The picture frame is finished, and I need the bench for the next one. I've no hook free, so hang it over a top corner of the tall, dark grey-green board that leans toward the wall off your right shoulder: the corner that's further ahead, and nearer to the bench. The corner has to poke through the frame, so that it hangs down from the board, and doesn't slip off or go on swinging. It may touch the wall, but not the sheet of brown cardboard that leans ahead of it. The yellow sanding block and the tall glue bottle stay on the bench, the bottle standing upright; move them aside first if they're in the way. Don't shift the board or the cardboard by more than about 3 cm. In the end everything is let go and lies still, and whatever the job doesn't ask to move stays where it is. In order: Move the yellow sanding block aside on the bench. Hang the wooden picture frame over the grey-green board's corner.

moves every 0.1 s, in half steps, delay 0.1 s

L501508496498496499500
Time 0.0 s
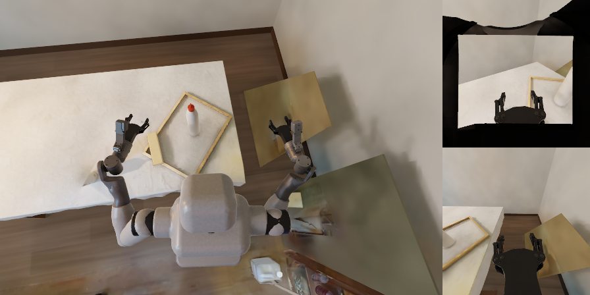C571 R586752378474526593596498527073e573780258 L420750373523522595597499477072e416774242

L504518495494492500500
L510532491489488500500
L513536488489484500500
L517548483486480499500
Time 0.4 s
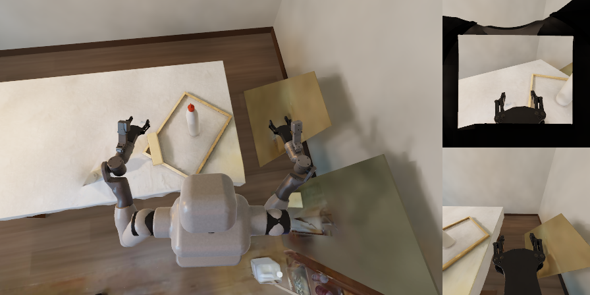C571 R586752378474526593596498527073e573780258 L420755372515527595599499484072e420776241

L521556480482476497500
L523562479482474497500
L526562478482474497500e559516493
L526562478480476496500e555512498
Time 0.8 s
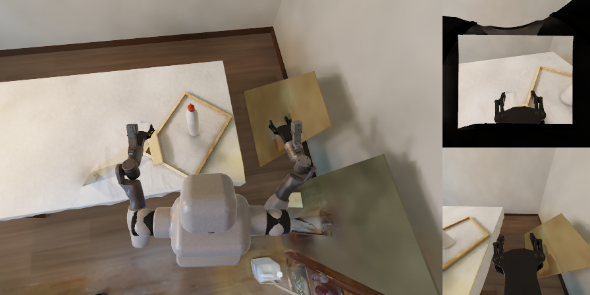C571 R586752378474526593596498527073e573780258 L422766368497539592600498504072e431780240

L524554482482480497500
L521538489488486497500
L518528492492488499500
L512526492492488499500
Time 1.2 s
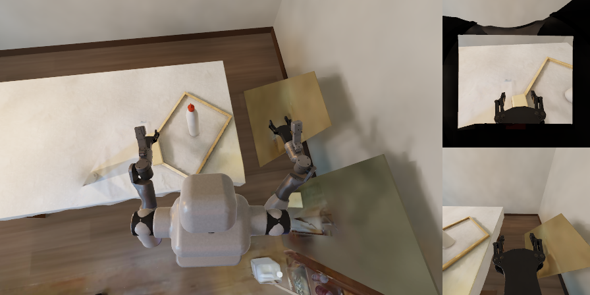C571 R586752378474526593596498527073e573780258 L424776365484549586598498519072e441782240

L513524494492490499500e508502501
L509520495494492500500e494500500
L505512498
L505512498496496499500
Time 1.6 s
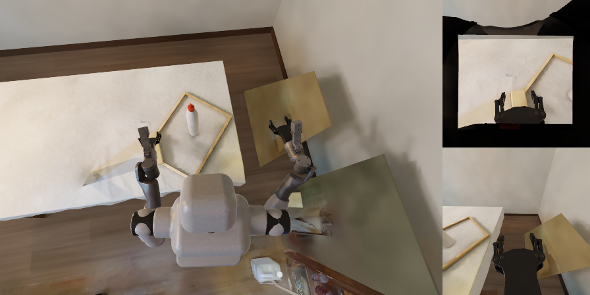C571 R586752378474526593596498527073e573780258 L426780363479553582597499526072e444782240

L504516495496494500500
L508516497496494499500e494500500
L508516497496494499500e485498500
L501512496
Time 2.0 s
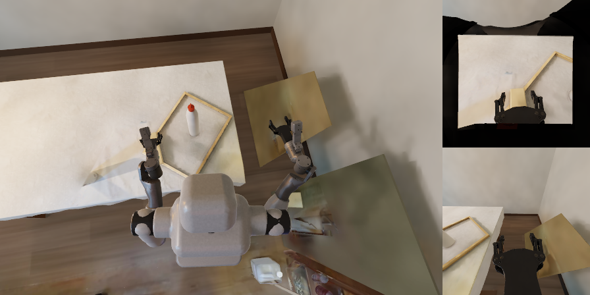C571 R586752378474526593596498527073e573780258 L426783363475555580595499530072e445782240

L504506500
hold
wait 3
L499506497
L499512497
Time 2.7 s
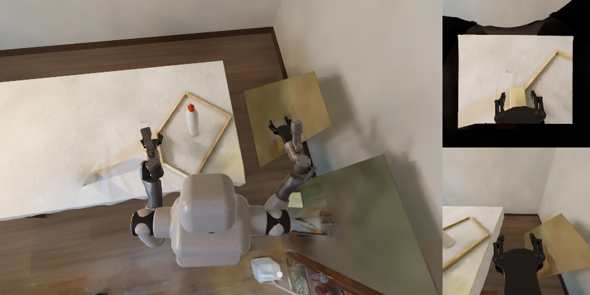C571 R586752378474526593596498527073e573780258 L427784362475555579595500531072e443782240

L498516495
L499516497497500501500e468494494
L499516497e463494496
L496514499
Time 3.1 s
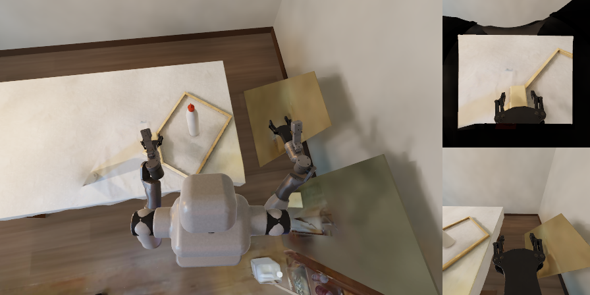C571 R586752378474526593596498527073e573780258 L426787362474556579595500531072e440781238

L499516497
L501516498
L501516498e477494493
L499516497e472492494
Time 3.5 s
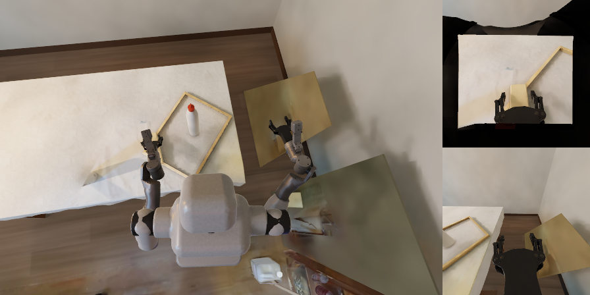C571 R586752378474526593596498527073e573780258 L426790362474556579595500531072e437780237

L497512497
L501514498
L501514498
L501516498
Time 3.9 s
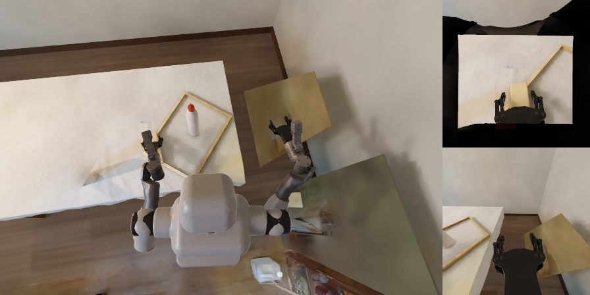C571 R586752378474526593596498527073e573780258 L426792361474556579595500531072e434779235

L500516500
L502516501e483496500
L502510501498500499460e485496500
L501504498498500499460
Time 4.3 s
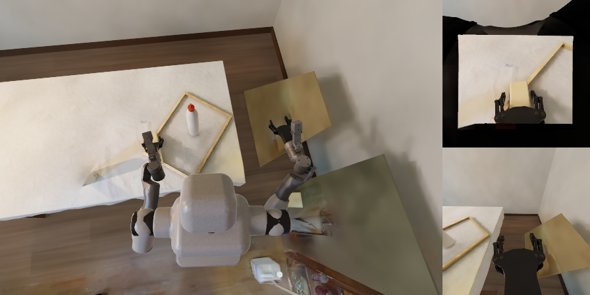C571 R586752378474526593596498527073e573780258 L426795361474556579595500531067e432779234

L500500500500500500471
L500498500500500500479
L500498500500500500479
L500498500500500500479
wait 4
L497484501
L494470504
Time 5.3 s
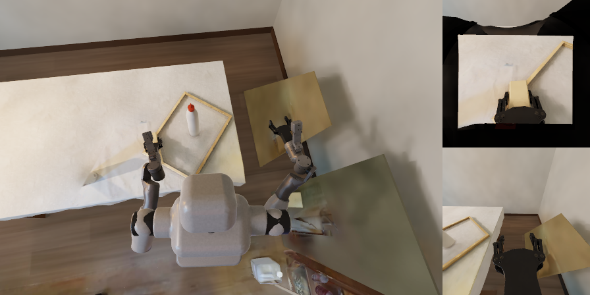C571 R586752378474526593596498527073e573780258 L426795361474557578595500531054e431778235

L471460514502506501490
L449460521502512501490
L425472522503514503490e409468507
L420488523502516501490e396452498
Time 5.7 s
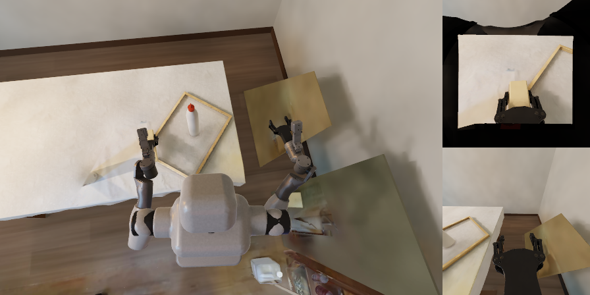C571 R586752378474526593596498527073e573780258 L421789364481557580597499524054e425777238

L415500520500518504490
L417504521500516504490
L423512517499514504490
L437512514499512502490
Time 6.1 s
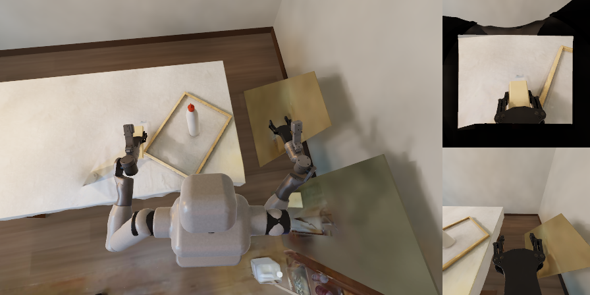C571 R586752378474526593596498527073e573780258 L407789368491556582599500511054e408768237

L458522507499506502490
L475530503
L489534500500502500490
L493528502
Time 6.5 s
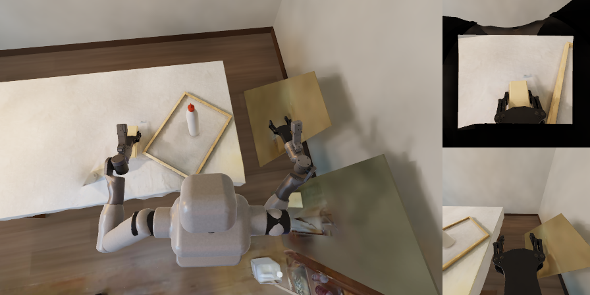C571 R586752378474526593596498527073e573780258 L400793370494556583600500507054e402763237

L496522500
L497516501
L500516500
L500516500
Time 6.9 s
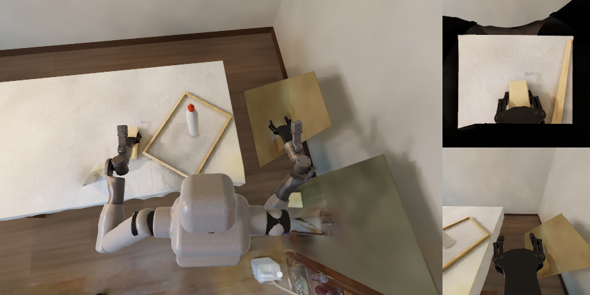C571 R586752378474526593596498527073e573780258 L399797370495556583600500506054e402763236

L500518500
L500514500
L500508500500502500519
L501506498500502500519
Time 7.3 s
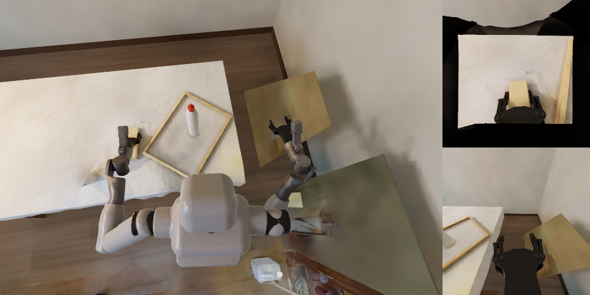C571 R586752378474526593596498527073e573780258 L399799370495556583600500506055e402763236

L499506497498500499516
L499504497
L498504499
hold
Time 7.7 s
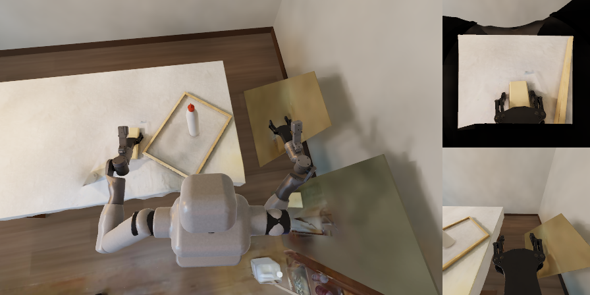C571 R586752378474526593596498527073e573780258 L399799370495556583600500506071e402762236

L500504500
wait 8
L501488498
L501472498
L514452501500504500500
L527434508502508501500
